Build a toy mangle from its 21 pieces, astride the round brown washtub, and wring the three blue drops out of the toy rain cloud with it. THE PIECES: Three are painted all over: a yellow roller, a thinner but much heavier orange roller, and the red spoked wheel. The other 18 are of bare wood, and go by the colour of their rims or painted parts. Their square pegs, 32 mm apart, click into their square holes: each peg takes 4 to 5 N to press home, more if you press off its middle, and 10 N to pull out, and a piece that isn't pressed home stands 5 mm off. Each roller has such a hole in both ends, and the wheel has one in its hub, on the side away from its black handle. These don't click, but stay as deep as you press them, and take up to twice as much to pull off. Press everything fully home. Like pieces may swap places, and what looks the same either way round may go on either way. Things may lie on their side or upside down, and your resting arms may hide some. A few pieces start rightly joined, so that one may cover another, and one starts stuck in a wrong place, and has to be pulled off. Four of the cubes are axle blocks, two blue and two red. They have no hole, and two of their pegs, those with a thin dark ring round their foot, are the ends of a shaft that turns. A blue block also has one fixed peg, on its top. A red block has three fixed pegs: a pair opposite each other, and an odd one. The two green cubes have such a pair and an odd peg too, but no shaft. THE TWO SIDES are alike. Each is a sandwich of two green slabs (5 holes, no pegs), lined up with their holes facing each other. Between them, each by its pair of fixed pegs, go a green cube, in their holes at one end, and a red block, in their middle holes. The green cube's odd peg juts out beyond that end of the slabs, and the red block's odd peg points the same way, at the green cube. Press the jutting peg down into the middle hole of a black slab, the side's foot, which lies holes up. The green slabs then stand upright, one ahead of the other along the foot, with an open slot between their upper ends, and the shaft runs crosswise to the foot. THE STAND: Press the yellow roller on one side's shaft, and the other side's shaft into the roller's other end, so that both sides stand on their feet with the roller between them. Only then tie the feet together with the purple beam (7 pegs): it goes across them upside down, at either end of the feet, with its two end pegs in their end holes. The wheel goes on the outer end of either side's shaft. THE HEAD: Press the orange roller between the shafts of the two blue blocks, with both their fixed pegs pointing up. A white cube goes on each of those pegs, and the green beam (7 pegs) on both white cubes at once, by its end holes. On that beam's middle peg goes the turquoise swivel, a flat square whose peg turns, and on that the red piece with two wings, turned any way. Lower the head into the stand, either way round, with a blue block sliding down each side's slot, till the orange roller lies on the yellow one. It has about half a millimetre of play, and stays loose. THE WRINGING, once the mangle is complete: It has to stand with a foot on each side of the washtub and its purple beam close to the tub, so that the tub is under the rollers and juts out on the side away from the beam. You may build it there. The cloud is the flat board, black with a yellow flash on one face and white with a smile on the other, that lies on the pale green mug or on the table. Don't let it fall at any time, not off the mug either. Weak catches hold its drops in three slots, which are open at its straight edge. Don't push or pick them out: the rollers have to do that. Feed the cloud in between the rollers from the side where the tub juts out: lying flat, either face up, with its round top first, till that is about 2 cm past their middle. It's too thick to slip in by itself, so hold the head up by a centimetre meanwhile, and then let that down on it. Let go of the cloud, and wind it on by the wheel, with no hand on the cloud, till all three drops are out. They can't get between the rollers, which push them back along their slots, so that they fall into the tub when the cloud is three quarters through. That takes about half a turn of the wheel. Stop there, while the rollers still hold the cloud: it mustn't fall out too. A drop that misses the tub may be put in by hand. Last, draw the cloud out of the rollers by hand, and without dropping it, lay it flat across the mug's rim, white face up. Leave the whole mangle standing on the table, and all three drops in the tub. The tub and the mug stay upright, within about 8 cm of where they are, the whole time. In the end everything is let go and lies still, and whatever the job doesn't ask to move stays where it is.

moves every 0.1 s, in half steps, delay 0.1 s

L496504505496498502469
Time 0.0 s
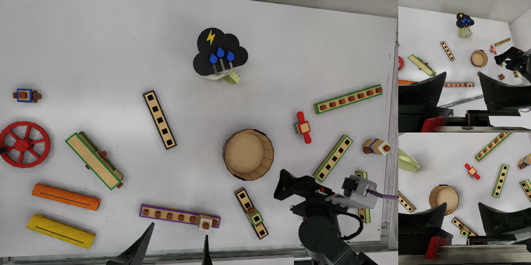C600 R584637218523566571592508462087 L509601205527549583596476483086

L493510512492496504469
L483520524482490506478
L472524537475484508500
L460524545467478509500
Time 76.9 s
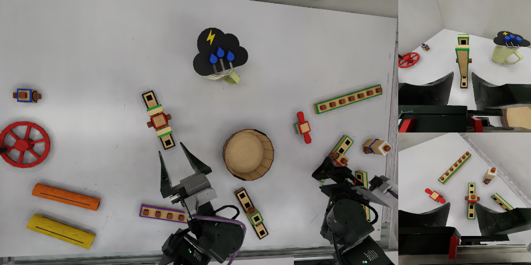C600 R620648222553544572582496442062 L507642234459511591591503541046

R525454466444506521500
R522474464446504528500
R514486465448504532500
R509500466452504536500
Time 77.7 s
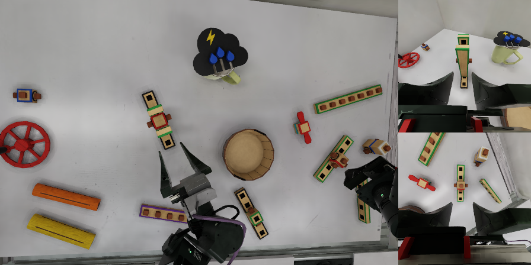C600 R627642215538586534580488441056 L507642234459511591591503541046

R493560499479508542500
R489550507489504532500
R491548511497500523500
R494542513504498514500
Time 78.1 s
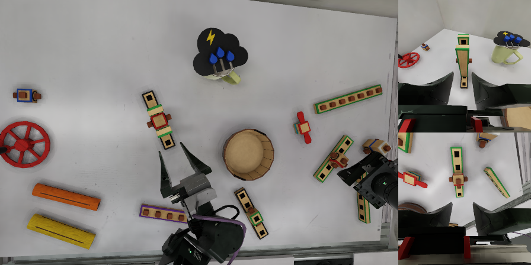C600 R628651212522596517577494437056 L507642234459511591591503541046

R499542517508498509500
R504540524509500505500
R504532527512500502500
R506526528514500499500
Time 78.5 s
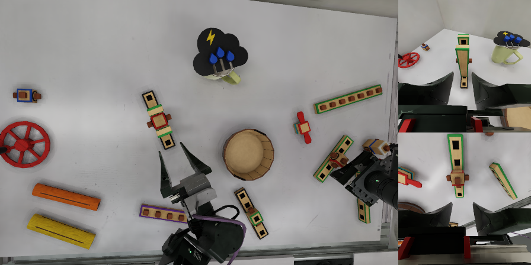C600 R627657211515598513578496437056 L507642234459511591591503541046

R506520528514500499500
R508520528514500499500
R508520528514500499500
R508516525513500497500
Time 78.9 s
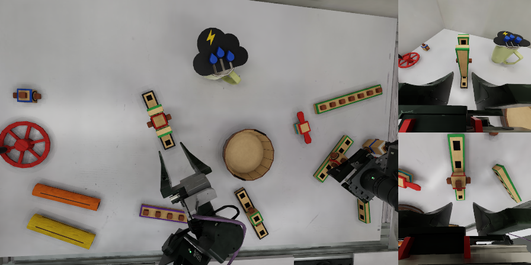C600 R627661211514598513577497437056 L507642234459511591591503541046

R508514525513498497500
R507512526514498496500
R507510524514500496500
R508506522511500496500
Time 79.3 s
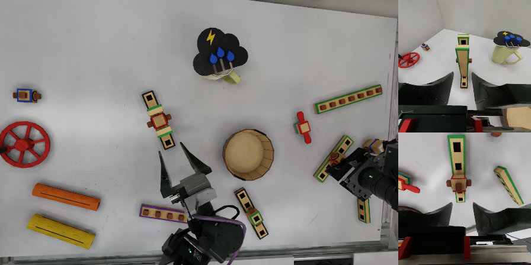C600 R627663212514598514578498437056 L507642234459511591591503541046

R508504522511500496500
R508502522511500496500
R507500524514500496500
R507498524514500496500
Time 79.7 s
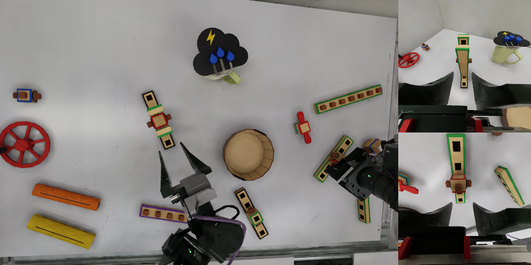C600 R627663212514598514578497437056 L507642234459511591591503541046

R508498522514500496500
R506498521511500496500
R506498521511500496500
R506498521511500496500
R506498521511500496500
R506498521511500496500
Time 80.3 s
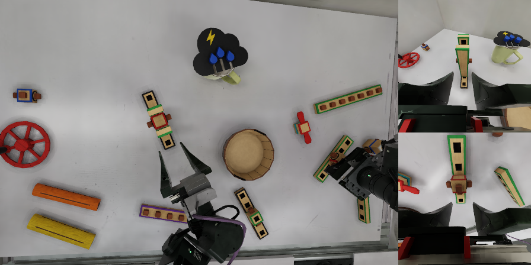C600 R627663212514598514578498437056 L507642234459511591591503541046

R506498518511500496500
R507500514508500496500
R506500508505500497500
R506498502
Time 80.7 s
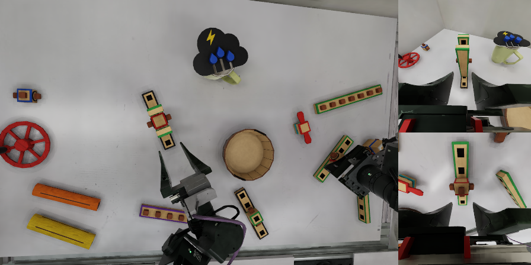C600 R627664214514597518578500437056 L507642234459511591591503541046

R506498502
R506498499
R506498499
R506498499
R506498499
R506498499
R506498499
R506496502
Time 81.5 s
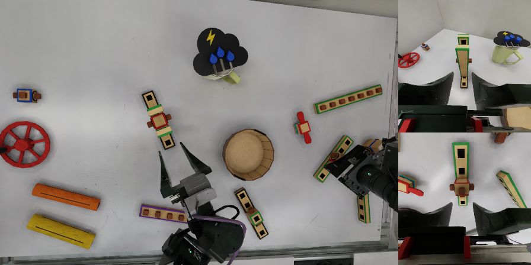C600 R627664214514597518578500437056 L507642234459511591591503541046

R507496501
R506506502
R506514505
R508526506
R508534509503500497500
R508536509
R508532509
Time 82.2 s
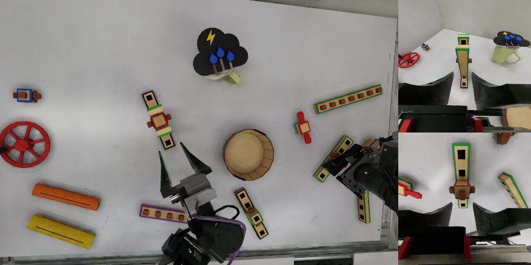C600 R627667215514597518578500437056 L507642234459511591591503541046

R507520511
R508518509
R509518508
R509522505
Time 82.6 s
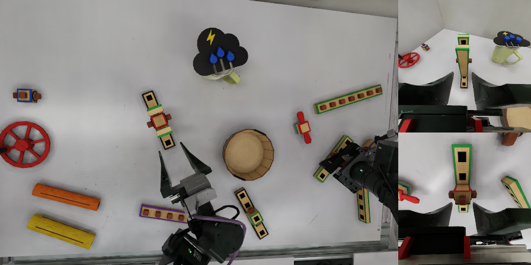C600 R628670216514597519578501437056 L507642234459511591591503541046

R507520504
R505516504
R505512504
R505508504
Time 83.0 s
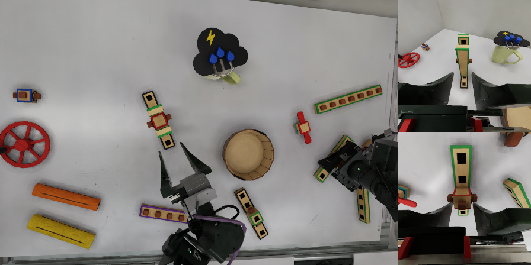C600 R628673216514597519578501437056 L507642234459511591591503541046

R504506501
R506506499
R506504499
R504504498
R504504498
R504504498
R504504498
R504504498
R504504498
R504504498
R504504498
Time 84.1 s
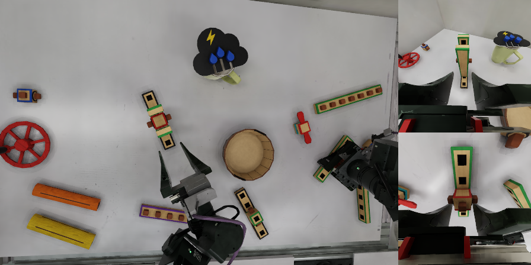C600 R628673216515597520578501437056 L507642234459511591591503541046

R503502500
hold
hold
R502500501501500498464
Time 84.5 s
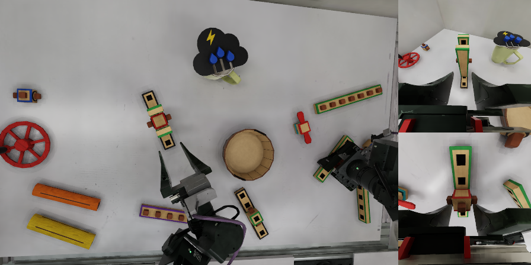C600 R628674216515597519578500437056 L507642234459511591591503541046

R502500501501500498464
R502500501501500498475
R500498500500500500489
R500498500500500500489
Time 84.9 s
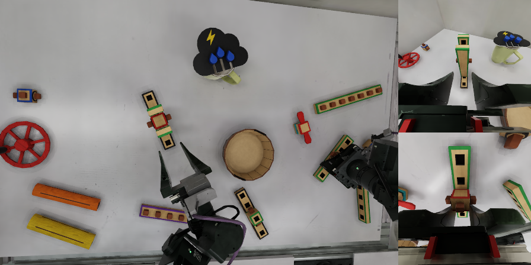C600 R629674216516597520578500437032 L507642234459511591591503541046

R500498500500500500489
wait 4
R500484500 L503486503500500497505
R500470500 L506472505500502497505
R492436504504494501490 L522450511497512487500
R484404507507490504490 L539428516499520476500
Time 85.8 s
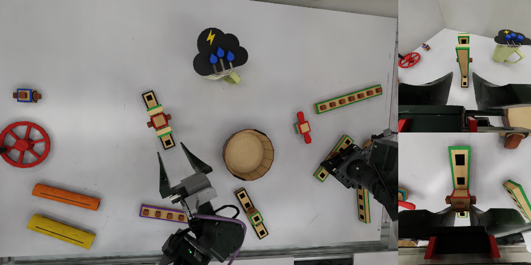C600 R629674216516597519578500437032 L507642234459512591591505540050

R460386517518476507490 L553426515497530466500
R440382526528466510490 L556442510493534461500
R444412518522470511490 L540478505489528473500
R432428514523464513490 L540494502484528472500
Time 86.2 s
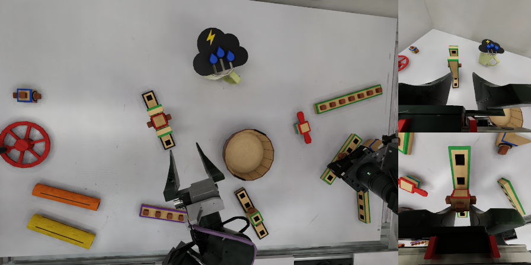C600 R626662217514596526583503444032 L514630235473516595595490529050

R429436514524460515490 L543494501484530469500
R416428517530454517490 L551484498485534459500
R408424518536448519490 L556470494487534453500
R408428515537448518490 L559470488487534450500
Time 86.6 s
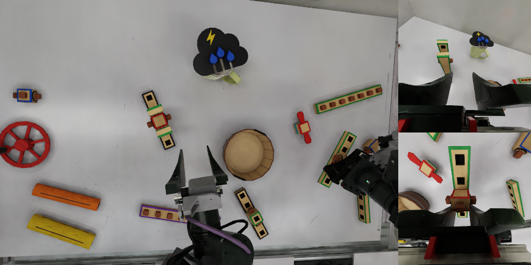C600 R618656218504594535591511460032 L520630235489526596597480517050

R410436509537448518490 L561472485485536449500
R410440506537446518490 L562476481484536450500
R410436506539446519490 L562474478484536450500
R410432506540446517490 L564466475484538450500
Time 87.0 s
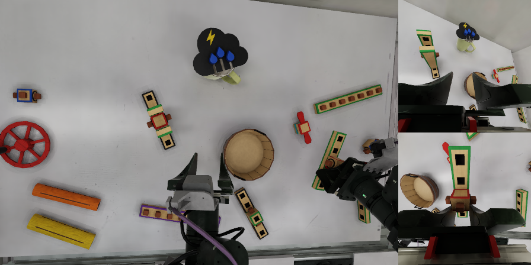C600 R607649217491588546597519483032 L527629232510534593592461504050

R408430505543446517490 L564462472485538449500
R408430499543446517490 L561456470485538449500
R409430495544446518490 L561452467485540449500
R411426492544446518490 L559452463485542452500
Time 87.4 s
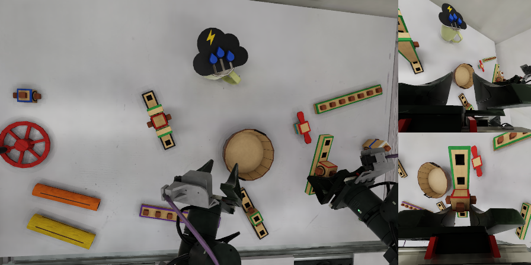C600 R597644216476581554597524508032 L534627228532538587582443495050

R411424489544446518490 L559452460487544453500
R411422486547444518490 L557450456488546454500
R413422483547444518490 L554446453491546454500
R415422477547444518490 L548442451496548455500
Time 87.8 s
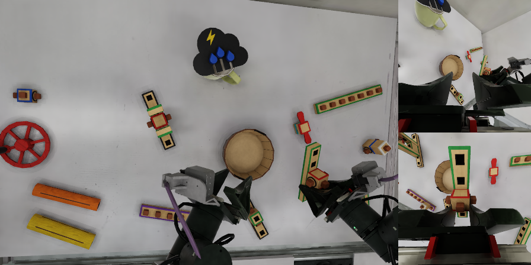C600 R588638213460571558591525533032 L541624223554537576568427487050

R415418474547446518490 L543442447497550456500
R416418470549446519490 L537446442502554460500
R418416464550446521490 L531446440506556461500
R425418462549448519490 L524448439511556465500
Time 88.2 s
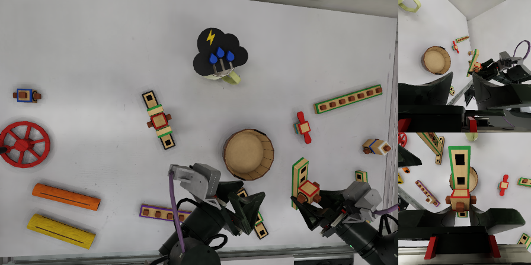C600 R579632208445560558580521556032 L546619217574529561550416479050

R431420464546452520490 L518452443514552470500
R439426471542458519490 L513456449516546474500
R448434473536462516490 L508464455516538480500
R453440475531466515490 L504474464515532484500
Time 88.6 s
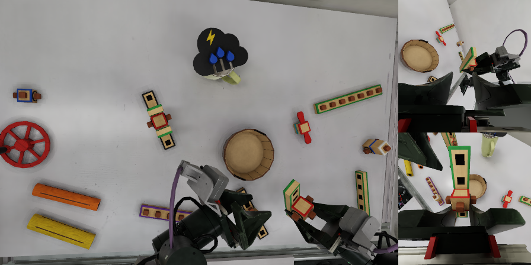C600 R572626204432549555568514572032 L549615210588517545534412467050

R456442475529470516490 L498480470516528487500
R461446475527472514490 L497484475515524489500
R463446475526474516490 L496488479513520490500
R465448476524476515490 L498492480512520492500
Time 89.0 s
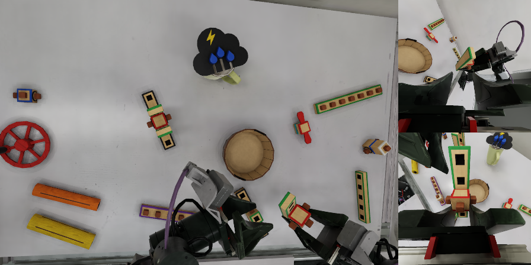C600 R569624201427544552562509578031 L549612206593511535525412460050

R468450479521478515490 L497494485511516493500
R471456484517482514490 L498498493507510495500
R478460489514488511490 L497502500503504500500
R479464491511488512490 L497504503
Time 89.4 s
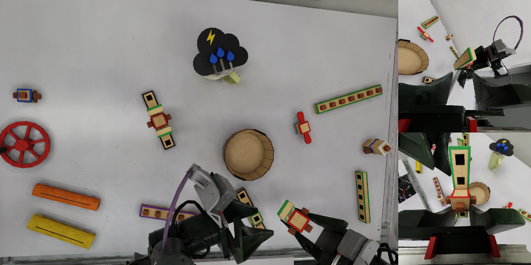C600 R568622200424541551558507581031 L549611204595507531521413456050

R481464492511488512490 L497504503
R481464492511490512490 L497504503
R481464492511490512490 L497504503
R481464492511488512490 L497504503
R481464492511490512490 L496502502
R481464492511490512490
R481464492511488512490
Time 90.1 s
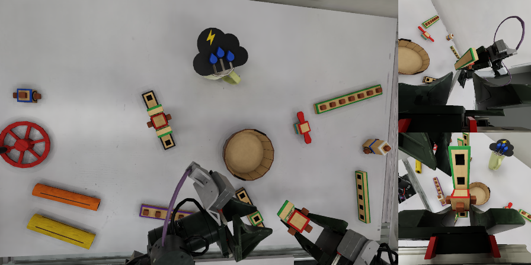C600 R568622200424541551558507581031 L549612205595508531521413456050

R481464492511488512490
R481464492511488512490
R479464491511488512490
R479464491511488512490
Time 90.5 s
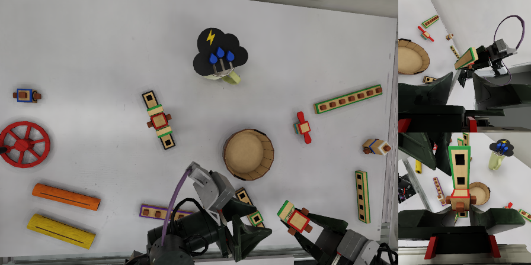C600 R568622200424541551558507581031 L549612205595508530521413456050

R479464491511488512490
R469450472524476515490 L497498485512512495500
R457438455536464516490 L493496471522526492500
R448428437544456518490 L487500459534534489500
R446422430549452519490 L485506452540540492500
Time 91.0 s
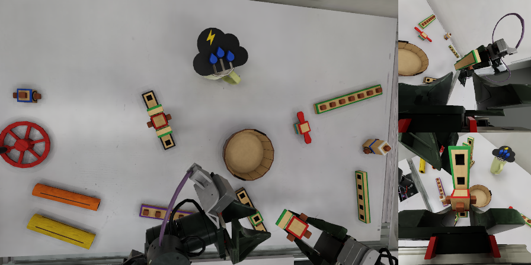C600 R566620197420536548552503585031 L548611203597504525517415450050

R452426429550454521490 L485510449548538492500
R458430432552454519490 L485508449552538493500
R465438435547460518490 L486512455555534493500
R470438442543462517490 L485516459556530494500
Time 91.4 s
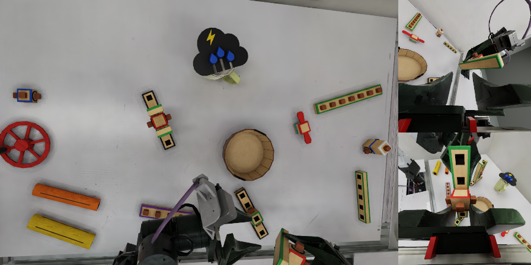C600 R560613188409522537535488593031 L546612197600498508504427432050

R475448451534470515490 L485518465556524494500
R482456459528476513490 L487518469556522494500
R487466469522480511490 L489518473558518493500
R489472476516484508490 L491518477558516493500
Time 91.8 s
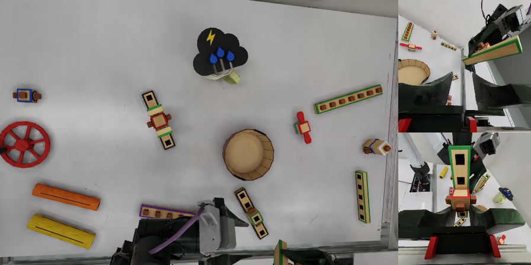C600 R557608182405513528525477594031 L544614193600495494492447415050

R491476482512488507490 L494518479555512493500
R491478485509490508490 L497516482556510492500
R493480486508492506490 L500512484554508490500
R493482486508492506490 L503512484554508490500
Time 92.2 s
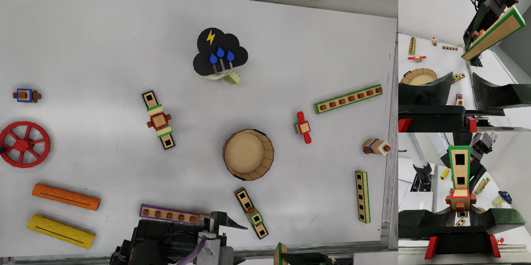C600 R557607181404511526522474594031 L543615190599494485484474405050

R493482486508492506490 L505508484554506490500
R493482486508492506490 L510504482553504489500
R494482485506492505490 L514500480551504488500
R494482485506492505490 L516490477553502486500
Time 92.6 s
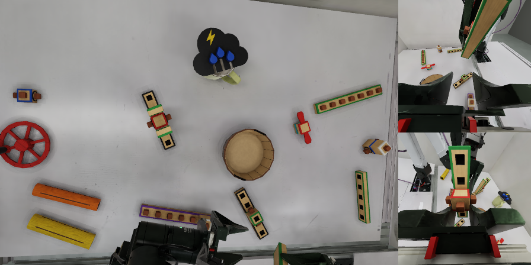C600 R557607181404511526522473594031 L543616189598494481481501402050

R494482485506492505490 L516486477549502488500
R494482485506492505490 L518484478543500489500
R494482485506492505490 L520492485525496492500
R494482485505492507490 L523504491508496496500
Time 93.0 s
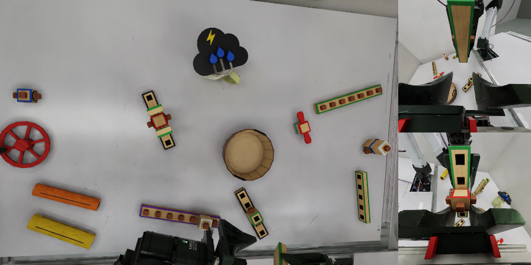C600 R557607181404511526522473594031 L544612185597493476479530407050

R495484488505494507490 L524510499497492500500
R496486492503496505490 L524510502490492502500
R497492495 L522508505489492501500
R497496497 L522504505489492501500
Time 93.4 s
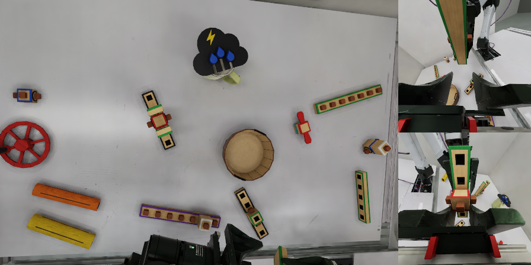C600 R556606180403509524521472594031 L547612183596493474478535409050

R497496497 L521500506492492501500
R497496497 L518502507492492501500
R497496497 L514500509492492501500
R497496497 L512498510492492501500
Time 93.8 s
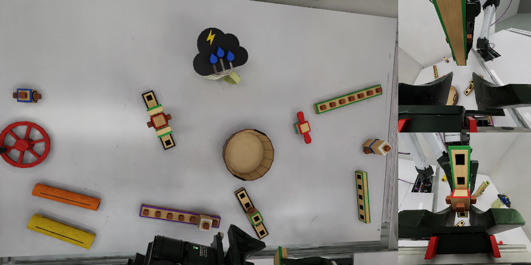C600 R556605180403509524520471594031 L549613183596493474478534409050

R498496499 L511498509492492501500
R498496499 L511498509492492501500
R498496499 L509496508492494501500
R498496499 L509496508492494501500
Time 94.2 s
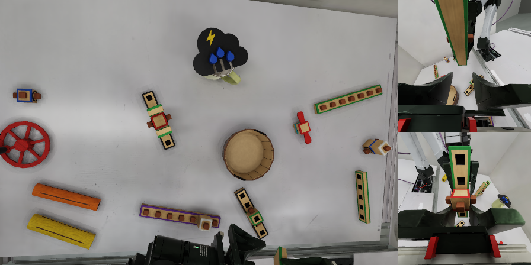C600 R556605179403509523520471594031 L549613183597493475479534408050

L509496508492494501500
L511496506492494501500
L511496506492494501500
L511496506492494501500
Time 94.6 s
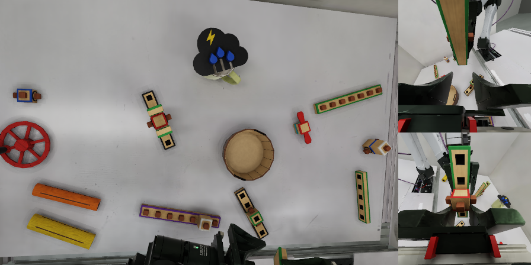C600 R556605179403508523520471594031 L549613183597493475479534408050

L508496506492494501500
L508496506492494501500
L508496506494494501500
L506494505494496501500
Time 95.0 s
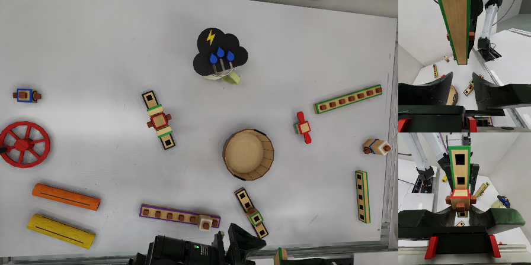C600 R556605179403507523520471594031 L549613183597493476480533408050

L506494505
L505492504
L505494504
L505494504
L505494504
L505494504
L506494502
L506494502
L505494504
